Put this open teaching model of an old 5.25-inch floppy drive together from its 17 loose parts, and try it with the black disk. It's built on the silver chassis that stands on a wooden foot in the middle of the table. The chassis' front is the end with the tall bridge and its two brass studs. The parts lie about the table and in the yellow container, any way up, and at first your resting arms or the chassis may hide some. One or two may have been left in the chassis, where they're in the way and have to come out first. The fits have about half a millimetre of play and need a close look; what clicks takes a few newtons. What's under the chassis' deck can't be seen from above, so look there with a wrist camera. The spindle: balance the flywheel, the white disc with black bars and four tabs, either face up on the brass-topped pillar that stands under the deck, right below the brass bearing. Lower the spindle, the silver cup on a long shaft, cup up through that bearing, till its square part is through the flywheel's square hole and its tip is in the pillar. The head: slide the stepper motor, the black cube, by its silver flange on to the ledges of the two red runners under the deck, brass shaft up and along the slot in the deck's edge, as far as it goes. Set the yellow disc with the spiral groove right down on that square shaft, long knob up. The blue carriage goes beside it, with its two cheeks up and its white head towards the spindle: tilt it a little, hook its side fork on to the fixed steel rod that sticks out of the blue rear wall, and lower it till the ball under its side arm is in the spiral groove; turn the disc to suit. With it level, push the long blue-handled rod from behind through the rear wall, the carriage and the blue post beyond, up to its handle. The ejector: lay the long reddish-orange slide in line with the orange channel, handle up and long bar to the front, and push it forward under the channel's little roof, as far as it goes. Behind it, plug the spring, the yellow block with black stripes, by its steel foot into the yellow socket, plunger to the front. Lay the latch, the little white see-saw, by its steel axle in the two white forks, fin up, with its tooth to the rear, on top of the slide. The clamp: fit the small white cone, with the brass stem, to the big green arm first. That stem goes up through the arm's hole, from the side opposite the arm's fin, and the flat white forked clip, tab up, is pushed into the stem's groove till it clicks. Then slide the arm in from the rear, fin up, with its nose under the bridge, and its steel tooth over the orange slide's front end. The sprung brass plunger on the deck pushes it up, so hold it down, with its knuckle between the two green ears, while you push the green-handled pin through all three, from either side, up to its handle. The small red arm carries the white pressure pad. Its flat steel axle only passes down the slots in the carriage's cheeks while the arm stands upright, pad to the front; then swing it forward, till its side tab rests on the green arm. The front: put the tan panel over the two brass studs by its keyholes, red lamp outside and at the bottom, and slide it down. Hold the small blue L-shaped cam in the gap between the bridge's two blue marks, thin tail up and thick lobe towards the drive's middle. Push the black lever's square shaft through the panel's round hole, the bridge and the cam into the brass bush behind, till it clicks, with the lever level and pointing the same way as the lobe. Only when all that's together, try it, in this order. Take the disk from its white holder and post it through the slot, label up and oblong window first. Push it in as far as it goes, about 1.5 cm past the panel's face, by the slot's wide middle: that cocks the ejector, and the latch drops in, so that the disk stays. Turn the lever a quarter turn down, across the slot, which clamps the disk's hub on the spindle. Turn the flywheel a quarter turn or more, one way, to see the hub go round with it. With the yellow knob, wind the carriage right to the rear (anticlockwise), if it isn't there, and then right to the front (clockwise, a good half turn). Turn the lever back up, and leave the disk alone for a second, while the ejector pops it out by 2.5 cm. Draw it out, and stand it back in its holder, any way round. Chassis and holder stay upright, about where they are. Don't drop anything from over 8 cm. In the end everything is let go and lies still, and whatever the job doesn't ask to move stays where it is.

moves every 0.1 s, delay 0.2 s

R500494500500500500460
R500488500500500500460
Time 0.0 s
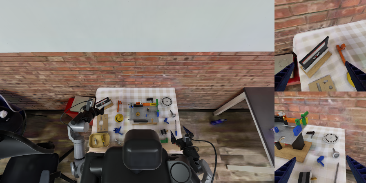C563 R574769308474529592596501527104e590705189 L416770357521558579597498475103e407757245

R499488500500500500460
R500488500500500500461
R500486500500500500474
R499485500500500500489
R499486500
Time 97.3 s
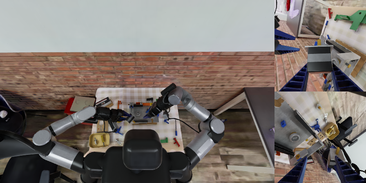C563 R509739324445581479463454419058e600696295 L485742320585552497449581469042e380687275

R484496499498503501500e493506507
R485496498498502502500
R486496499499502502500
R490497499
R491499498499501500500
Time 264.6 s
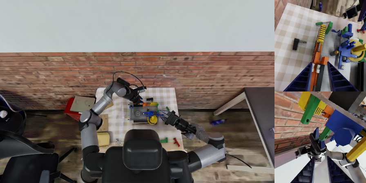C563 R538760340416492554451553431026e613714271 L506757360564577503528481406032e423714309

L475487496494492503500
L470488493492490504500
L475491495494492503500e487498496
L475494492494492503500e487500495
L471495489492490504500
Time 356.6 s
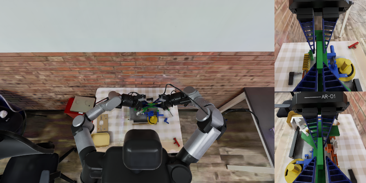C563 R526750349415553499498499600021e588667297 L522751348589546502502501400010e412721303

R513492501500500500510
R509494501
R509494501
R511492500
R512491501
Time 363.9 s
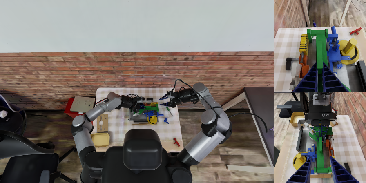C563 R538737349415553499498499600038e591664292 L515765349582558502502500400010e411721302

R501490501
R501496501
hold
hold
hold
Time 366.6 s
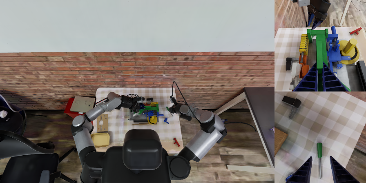C563 R574801363474585547586499551038e598684296 L515765349582558502502500400010e411721302

R498501499
hold
hold
R499504499
R499508499
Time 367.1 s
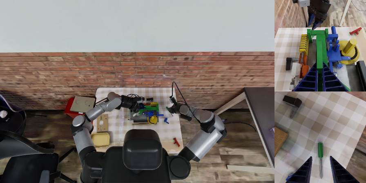C563 R573801363474585546586499551038e598685296 L515765349582558502502500400010e411721302

R500509501
R501507502
R501505501
R500505501
R500505501
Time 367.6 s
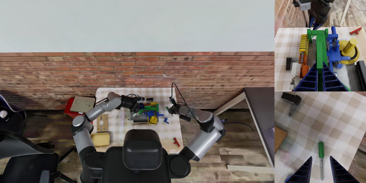C563 R573805363473585546586499551038e598687296 L515765349582558502502500400010e411721302

R500505501
R501505501
R501505502
R501505502
R500504501
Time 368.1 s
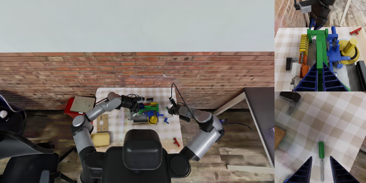C563 R573808363474585546586499551038e598690296 L515765349582558502502500400010e411721302

R500504500
R500505501
R501505501
R501505501
R501504501
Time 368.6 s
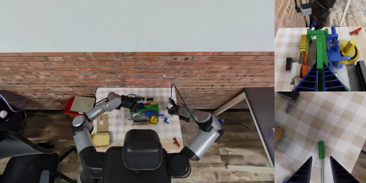C563 R573810362473585546586499551038e598692297 L515765349582558502502500400010e411721302

R500503501
R500501502
hold
hold
hold
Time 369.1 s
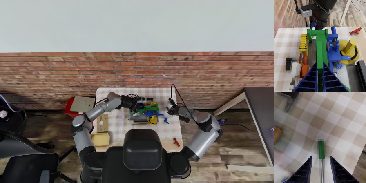C563 R573812363474585546586499551038e598694297 L515765349582558502502500400010e411721302

R499503504
R497507506
R497508506501500499500
R498506504
R499505503
R500505504501500500500
R498505504
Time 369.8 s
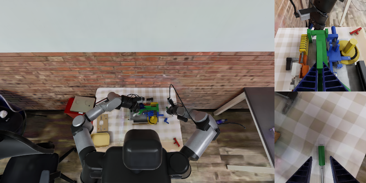C563 R572815365474584547586497551038e596697299 L515765349582558502502500400010e411721302

R498505503
R499504504501500499500
R500503503
R500504502
R500504503
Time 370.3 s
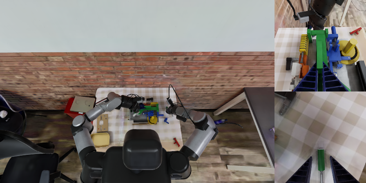C563 R570817367474584548586496552038e595700299 L515765349582558502502500400010e411721302

R499504502
R499504502
R499505502
R498505502
R499503501
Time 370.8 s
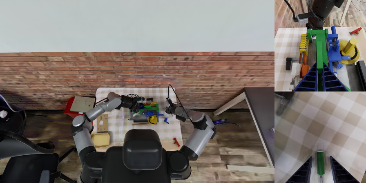C563 R570819369475584549586496551038e594702300 L515765349582558502502500400010e411721302

R500502501
R500503502
R499504502
R499503501
R500501500500500500468
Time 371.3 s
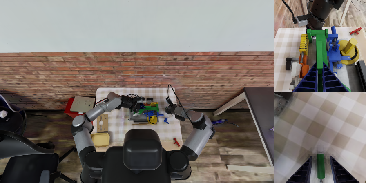C563 R570820369475584549586496551038e593703300 L515765349582558502502500400010e411721302

R500500500500500500468
R500500500500500500481
R500500500500499500492
R500500500500499500492
R501500500500501500492
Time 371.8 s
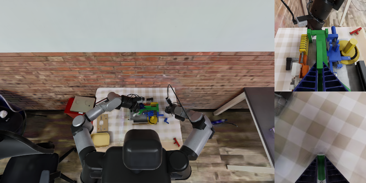C563 R569821370474584549585496552015e593704300 L515765349582558502502500400010e411721302

hold
hold
hold
hold
R499494499
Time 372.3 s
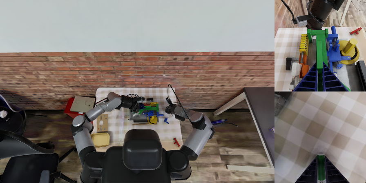C563 R570821370475584549586496551015e593703300 L515765349582558502502500400010e411721302

R499488499
R502484502
R502490502
R499491503499501502490
R497489504498502504490
R496486508499503505490
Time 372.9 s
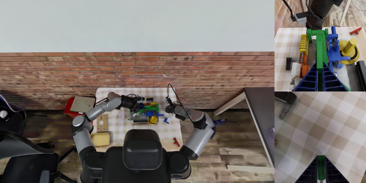C563 R569816369473584547586498552015e594699301 L515765349582558502502500400010e411721302

R498489506500503503490
R498490505500503503490
R496488505499503505490
R495486507498504506490
R496487507498504505490
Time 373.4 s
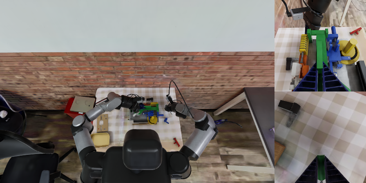C563 R565810371469583546588506548015e595697300 L515765349582558502502500400010e411721302

R496487507499503505490
R497488507500503504490
R499490505499503504490
R496488505498503505490
R497486507499504505490
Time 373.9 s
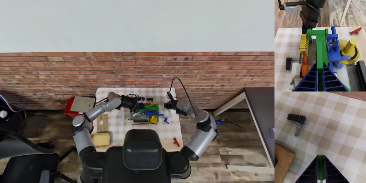C563 R562805373463582545589516543015e596696299 L515765349582558502502500400010e411721302

R497486506499503505490
R496486507499503505490
R497487507499503504490
R497487507499503504490
R496486508499504505490
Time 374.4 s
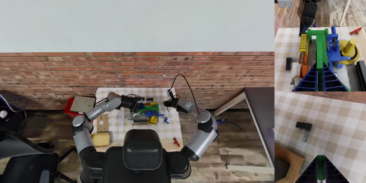C563 R559799375458580544589526538015e597695298 L515765349582558502502500400010e411721302

R496486507499504505490
R497485507499503505490
R497485507499503505490
R497486507499504505490
R496487507499504505490
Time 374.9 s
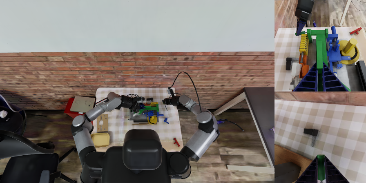C563 R555792377453577544588535533015e597694298 L515765349582558502502500400010e411721302

R496486507499503505490
R496486507499503505490
R496486508499504505490
R496486507499504505490
R497488506499503504490
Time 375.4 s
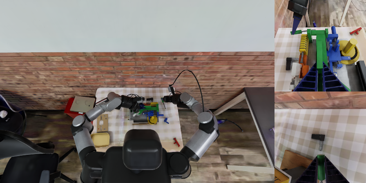C563 R552786379448574544585545527015e597693298 L515765349582558502502500400010e411721302

R497488506499503505490
R495487507499503506490
R495488507498504506490
R495489507498504506490
R494489506498503505490
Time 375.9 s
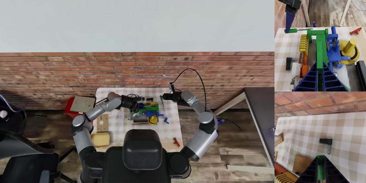C563 R549780382443569544582554520015e596693298 L515765349582558502502500400010e411721302

R494490507498504506490
R492489508498504507490
R492490507498504507490
R493491507498505507490
R497495505498503505490
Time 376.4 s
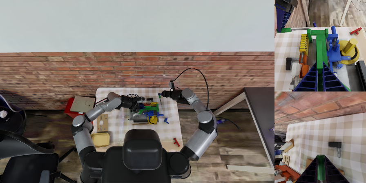C563 R544774385438564545576564513015e595694299 L515765349582558502502500400010e411721302

R497498504498502504490
R497498505499503504490
R496497504499503504490
R497498504499503504490
R497498504499502503490
